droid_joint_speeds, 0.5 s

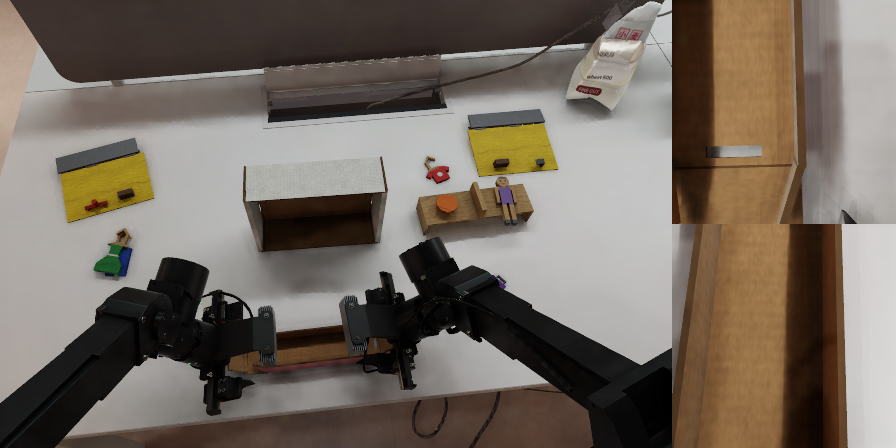R joints 22 121 79 -31 -38 -65, 366 -45 12, -3 65 -76, 100 4 0, 53. L joints -14 113 75 -42 25 73, 353 128 19, 0 -46 -89, -100 -1 0, 66. Camera 155 7 756, 50 -3 -87, -8 -100 0

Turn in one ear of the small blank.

[0.00, 0.00, 0.00, 0.00, 0.00, -0.03, 0.87, 0.01, 0.00, -0.01, 0.01, 0.02, 0.02, 0.61]
